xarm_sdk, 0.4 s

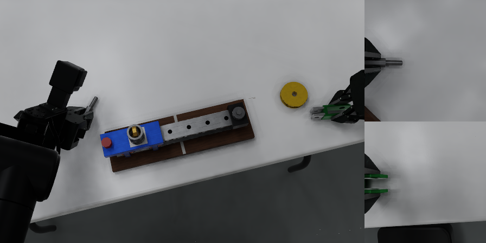R 402 -296 23, 3 28 -96, -99 13 1, 24. L 489 225 20, 40 -29 -87, -60 -80 0, 14. Camera 212 70 825, 27 -5 -96, -19 -98 0
right.set_servo_cartesian([402.2, -296.2, 23.3, 179.3, 16.1, -97.7])
right.set_gripper_position(191)
left.set_servo_cartesian([489.3, 225.0, 19.8, -179.7, -29.9, -36.8])
left.set_gripper_position(110)

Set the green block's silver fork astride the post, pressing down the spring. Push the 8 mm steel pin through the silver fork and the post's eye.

right.set_servo_cartesian([402.1, -296.0, 23.3, 179.3, 16.1, -97.7])
right.set_gripper_position(0)
left.set_servo_cartesian([491.0, 224.3, 21.2, -179.6, -30.0, -36.9])
left.set_gripper_position(0)
